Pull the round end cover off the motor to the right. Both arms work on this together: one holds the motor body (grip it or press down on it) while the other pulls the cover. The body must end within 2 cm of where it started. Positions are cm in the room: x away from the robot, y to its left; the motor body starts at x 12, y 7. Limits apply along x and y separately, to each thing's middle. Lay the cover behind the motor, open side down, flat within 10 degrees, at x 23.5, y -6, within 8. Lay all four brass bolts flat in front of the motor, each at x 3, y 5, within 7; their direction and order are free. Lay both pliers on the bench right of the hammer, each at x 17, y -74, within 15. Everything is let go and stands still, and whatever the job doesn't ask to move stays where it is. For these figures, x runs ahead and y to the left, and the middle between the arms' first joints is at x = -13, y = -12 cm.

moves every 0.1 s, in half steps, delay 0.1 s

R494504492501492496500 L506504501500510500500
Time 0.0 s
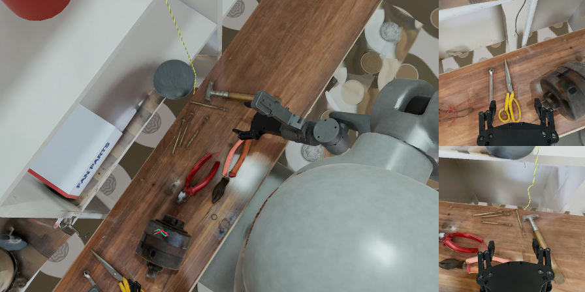C580 R513775314427561532540500591071e621687268 L438774204462582544577501564071e526691139

R487510485502486490500 L509506504500520500500
R472514471504472483500 L521514505498538500500
R461520457506462477500 L529520507498552500500
R450522453507454473500 L530524505498562500500
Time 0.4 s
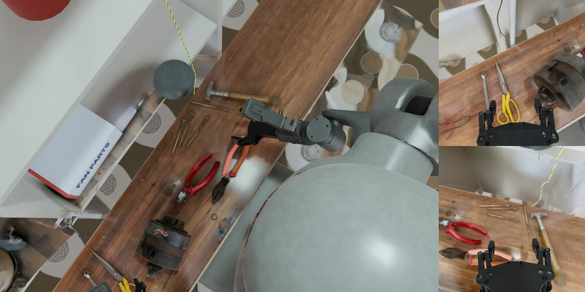C580 R510780308431569521522493597071e619689274 L442776206475581552591501542071e518688134

R445524445507450471500 L531524508499566498500
R441522446507448471500 L529524507498566500500
R441524446508448469500 L529522509498566500500
R440526450510448469500 L527522509498562500500
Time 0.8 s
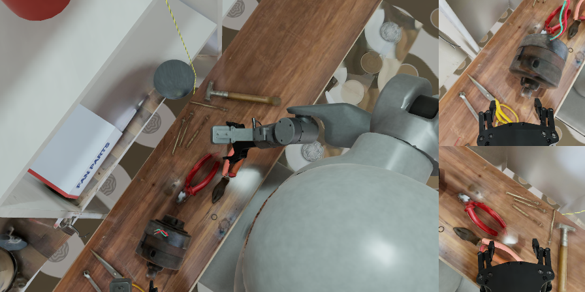C580 R500786295447585500483489598071e608697289 L450781208504582557600500493071e503686131

R441526448508448469500 L521518507500556500500
R440526450508446469500 L515512506500540500500
R439524454510446469500 L507508506500524500500
R446522462509454473500 L503504503500512500500
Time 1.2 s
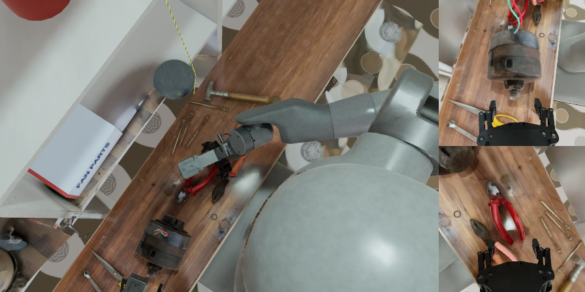C580 R491793283472595488444494583071e586704303 L454784210522582553593500463071e493687134

R447518464508458477500
R463514476506470483500
R470508487504480491500
R489506495503492495500
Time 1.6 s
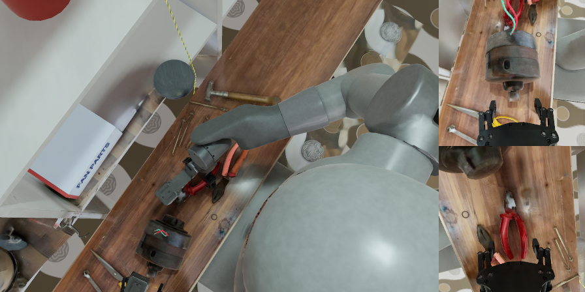C580 R484796277488598486427500568071e566705309 L454784210522582553592500461071e492687134

R494500501
hold
hold
hold
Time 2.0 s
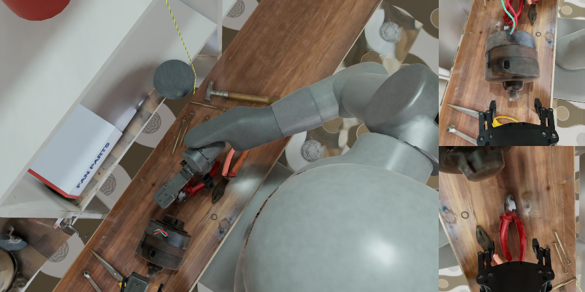C580 R483796277488598487426500568071e563705309 L454784210522582553592500461071e492687134

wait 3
R499520498
R497538497
R499550496
R501554496
R501546494
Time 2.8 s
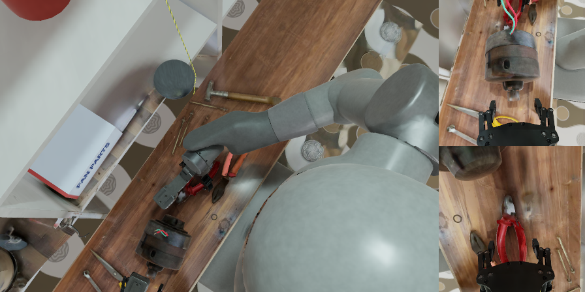C580 R482804277488599488426499567071e561706306 L454784210522582553592500461071e492687134

R501538494
R501520496498502500460
R503506497498502500460
R500500498500502500460
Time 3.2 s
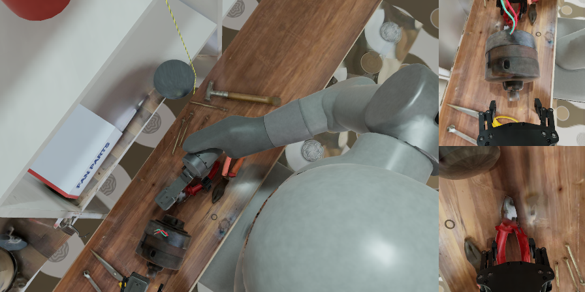C580 R482810276488599488426500568052e559707302 L454784210522582553592500461071e492687134

R503502497500500500460
R503502497500500500460
R503502497498500500460
R502488499
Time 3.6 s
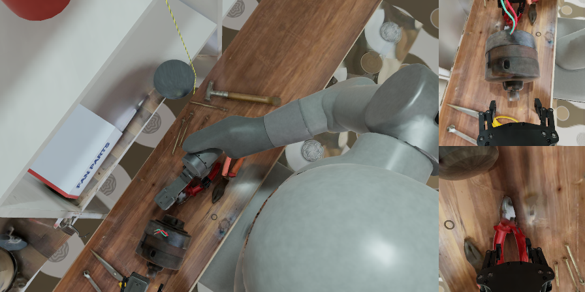C580 R482810276488599488427500568045e559707303 L454784210522582553592500461071e492687134

R504474499
R502450500
R504436501
R501446502
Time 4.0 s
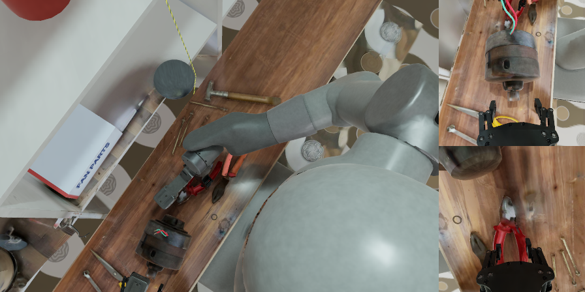C580 R483801276489599487427501568045e561706306 L454784210522582553592500461071e492687134

R497462503
R496480501
R496492501
hold
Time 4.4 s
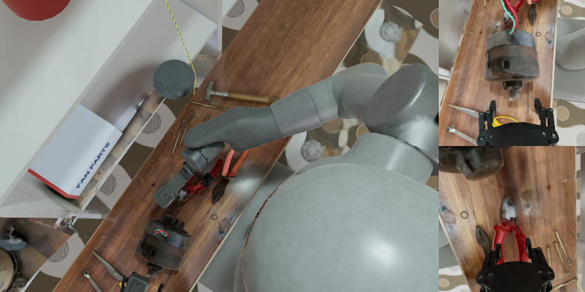C580 R483797277489599487427501568045e563705309 L454784210522582553592500461071e492687134

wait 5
R515500516500506502490
R527500533500510500490
R552504558500518498490
R562502573500522500490
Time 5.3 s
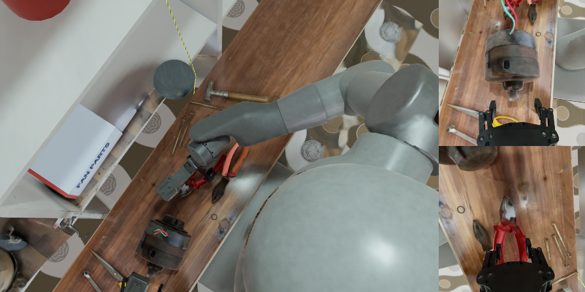C580 R487796283487598488431500573045e570704311 L454784210522582553592500461071e492687134

R582504594500528498490
R590504603500532500490
R593504607500532500490
R595504606499532498490
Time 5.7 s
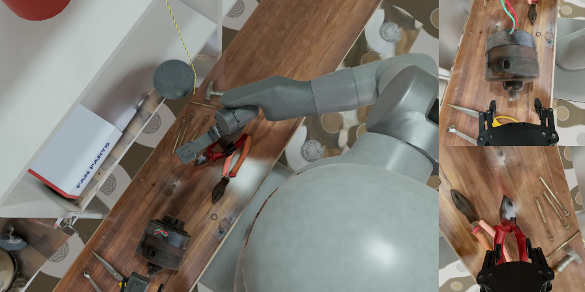C580 R501796301484598491446499584045e585700314 L454784210522582553592500461071e492687134

R593502609500532498490
R594502612500532498490
R596504610500532498490
R598506613500534498490
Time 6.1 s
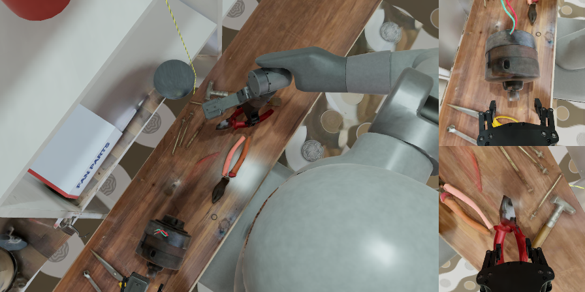C580 R521796326482598494469500595045e601692316 L454784210522582553592500461071e492687134

R598504611500534498490
R596504612501534496490
R596504612501532496490
R596502612500532498490
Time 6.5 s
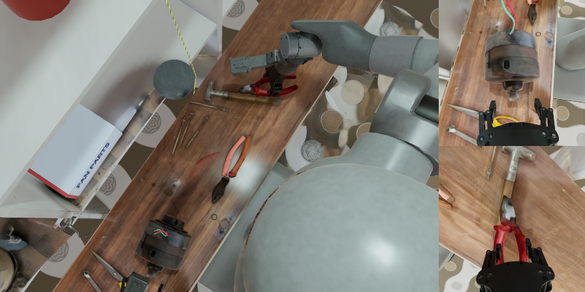C580 R539796349482598498492501600045e608686316 L454784210522582553592500461071e492687134

R598502613502534499490e512488501
R596502612502534499490
R593502609500534500490
R590500613500532498490
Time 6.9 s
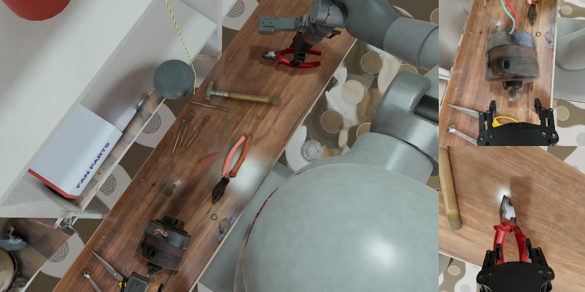C580 R558797371482598502516501599045e608685318 L454784210522582553592500461071e492687134

R571510596502526499490
R554524575502522500490
R530546538500512500490
R511560515
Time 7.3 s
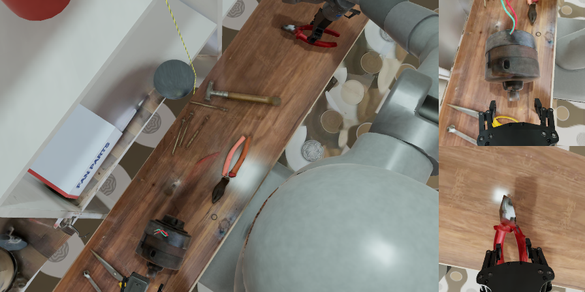C580 R570802387484599506530499595045e601687322 L454784210522582553592500461071e492687134

R498550500
R498534500
R500516502500502500524
R500506500500502500524
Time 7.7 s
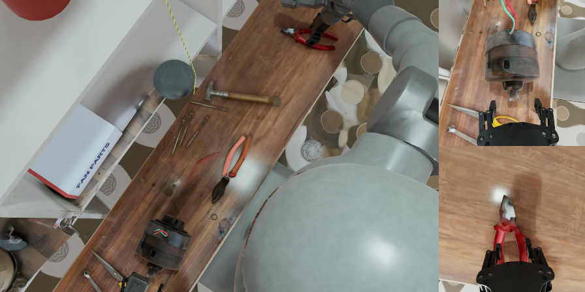C580 R569809387483598506530500595047e593690323 L454784210522582553592500461071e492687134

R502502499500502500520
R505502497498502500505
R505502497
R502502499
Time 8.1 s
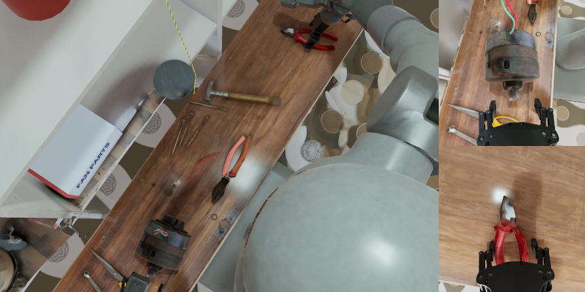C580 R569809387483598505531500595067e592691324 L454784210522582553592500461071e492687134

R502502499
R505504497
R505504497
R505504497
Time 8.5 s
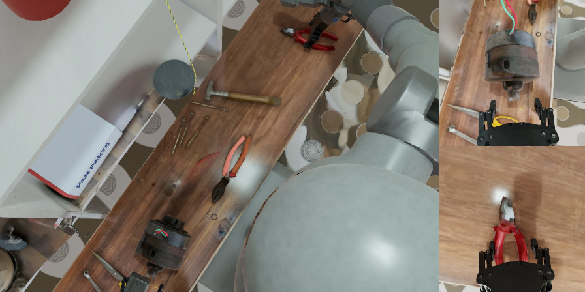C580 R569809387483598505531500595067e592691324 L454784210522582553592500461071e492687134

R503502497
R503502497
R505502495
R507504496
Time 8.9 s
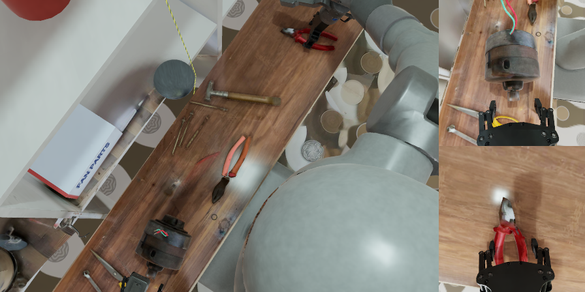C580 R569809387483598505531500595067e592691324 L454784210522582553592500461071e492687134

R507504496
R507502498
R505502497
R505502497
R505502497
R505502497
R505502497
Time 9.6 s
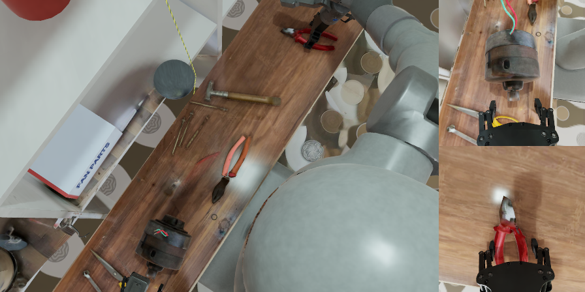C580 R569809387483598505531500595067e592691324 L454784210522582553592500461071e492687134

hold
hold
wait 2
R500480500
R500460500
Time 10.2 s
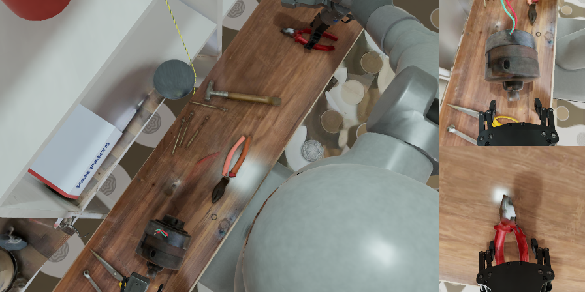C580 R569809386484599505531501595067e593690323 L454784210522582553592500461071e492687134

R495442488502492500500
R488436472502486499500
R467460434501470496500
R446486402501456496500
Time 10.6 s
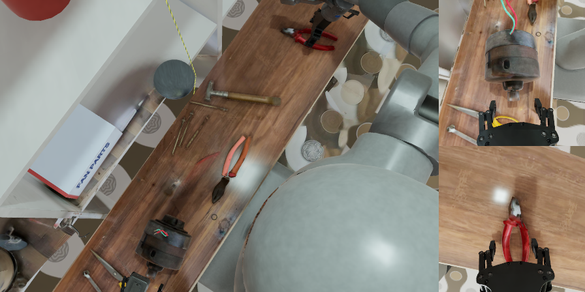C580 R565797381483599505521499598067e606684321 L454784210522582553592500461071e492687134

R434500377500450498500
R429502369499446496500
R426502366499446496500
R422500372500446498500
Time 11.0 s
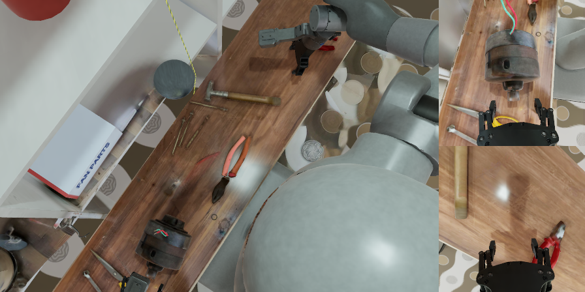C580 R550797355485599500484498599067e610682319 L454784210522582553592500461071e492687134

R425500370500446498500
R419498371500446498500
R416496372500446498500
R412496371500444498500
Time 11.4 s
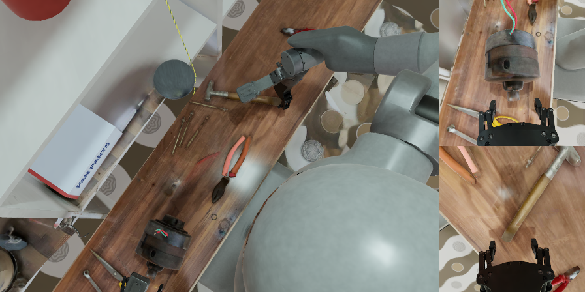C580 R538797332489599496451498587067e607684319 L454784210522582553592500461071e492687134

R412496371500446498500
R410496371500446500500
R420496383500450500500
R427496395500456500500
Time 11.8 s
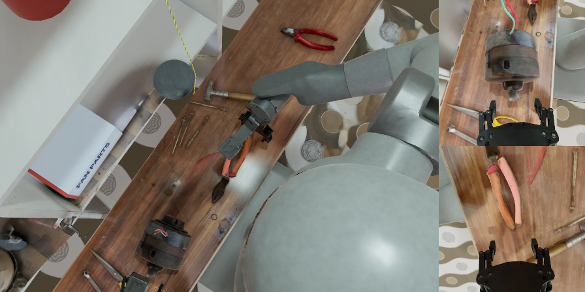C580 R520797303495600493419500558067e594692320 L454784210522582553592500461071e492687134

R444496426500468500500
R461498451500478500500
R480500481502490500500
R491500494
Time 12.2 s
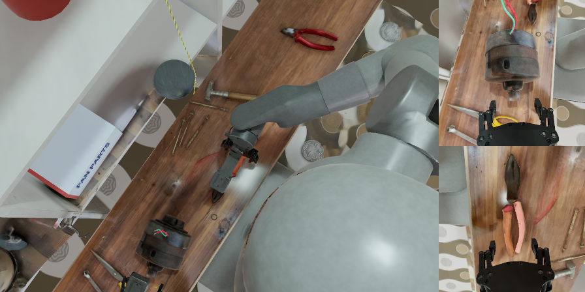C580 R512796292496600492410500544067e585697319 L454784210522582553592500461071e492687134

hold
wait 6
R500518500
R500538498
R503550495
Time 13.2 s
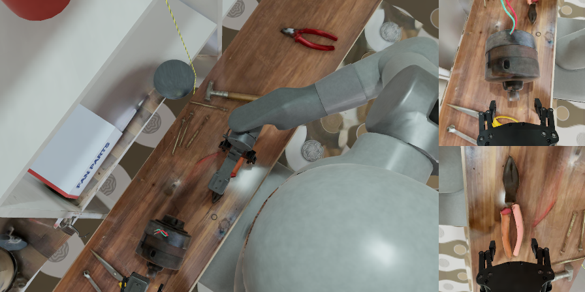C580 R511800292495600493410499544067e583698317 L454784210522582553592500461071e492687134

R504554493
R506546493
R505538495
R505520495499500498460
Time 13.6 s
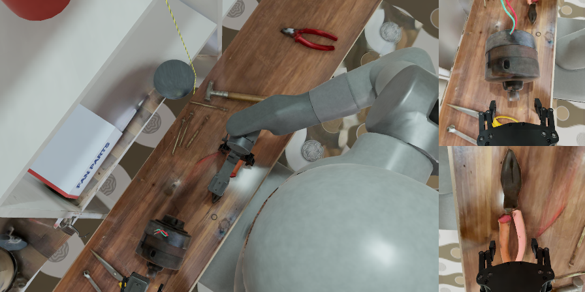C580 R511809292495600493410499544067e581701314 L454784210522582553592500461071e492687134

R503506495498500500460
R500500498498500500460
R500500498498500500460
R502500499498500500460
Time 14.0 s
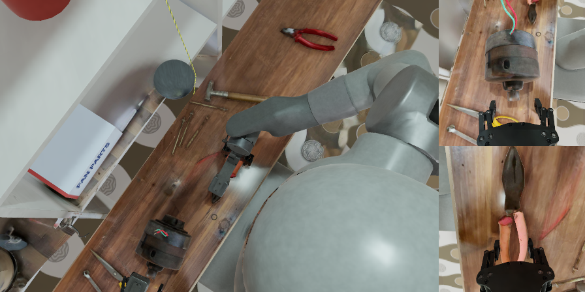C580 R511810292496600493410499544051e581702314 L454784210522582553592500461071e492687134

R502500499498500500460
R502486499
R502472499
R500450500
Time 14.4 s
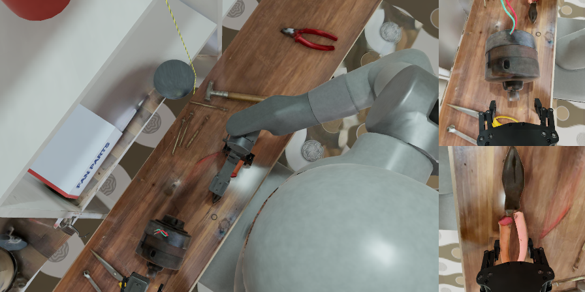C580 R512808292496600492410500544051e582700315 L454784210522582553592500461071e492687134

R500434500
R498446501
R498462500
R498480500
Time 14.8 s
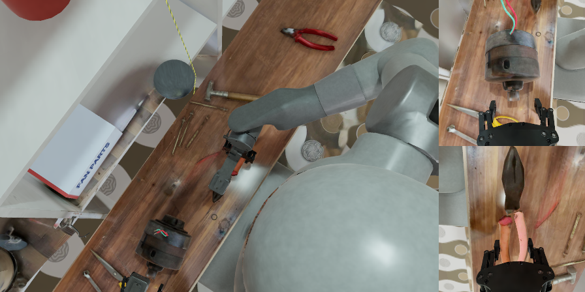C580 R512798292497600492410500544051e584698318 L454784210522582553592500461071e492687134

R498490501
R498496500
R498496500
hold
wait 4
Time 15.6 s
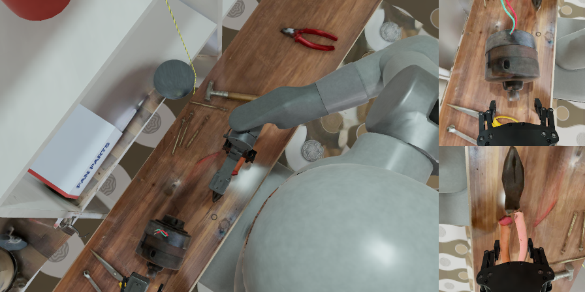C580 R512797292496600492410500544051e585697319 L454784210522582553592500461071e492687134

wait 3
R511500515500508500490
R520500530500516500490
R541502558502530500490
R556502575500542500490
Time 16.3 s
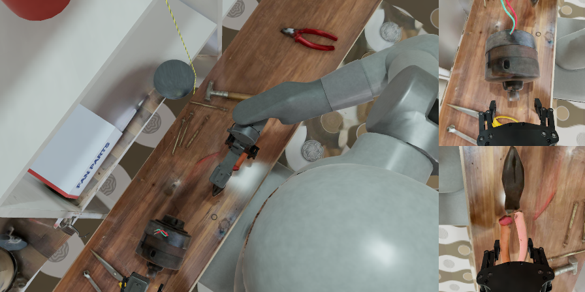C580 R515796298494600492416499554051e590695319 L454784210522582553592500461071e492687134

R573502598500552498490
R577502607500556498490
R584502611500558498490
R586504612500560498490
